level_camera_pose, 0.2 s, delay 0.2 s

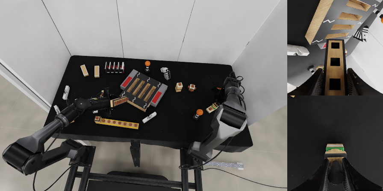R 460 844 442, 13 99 7, 52 -1 -85, 16. L -117 746 396, 70 56 45, -9 -56 83, 31. Camera 922, 2 87 50, 100 -2 0
R615711361513599507552499415016 L471687349570556545491444583031

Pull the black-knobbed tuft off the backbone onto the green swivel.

R615712361513599507552499415000 L471687349570556545491444583000
